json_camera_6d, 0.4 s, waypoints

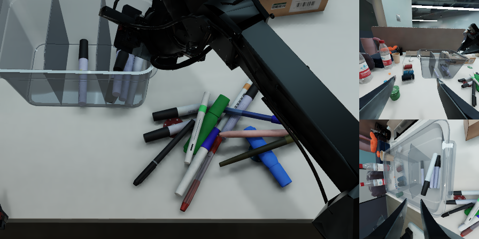R -77 -108 783, -59 5 81, 78 29 55, 29. L -305 62 709, 3 -89 45, 100 3 0, 88. Camera 847, 2 -44 -90
{"right": {"position": [-0.077, -0.108, 0.783], "rotation": [0.205, -0.957, 0.205, 0.782, 0.286, 0.554], "gripper": 0.029}, "left": {"position": [-0.305, 0.062, 0.709], "rotation": [0.015, -0.450, -0.893, 0.999, 0.033, 0.001], "gripper": 0.088}}

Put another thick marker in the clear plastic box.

{"right": {"position": [-0.079, -0.111, 0.785], "rotation": [0.210, -0.959, 0.188, 0.782, 0.280, 0.556], "gripper": 0.031}, "left": {"position": [-0.305, 0.062, 0.709], "rotation": [0.016, -0.449, -0.893, 0.999, 0.033, 0.001], "gripper": 0.088}}
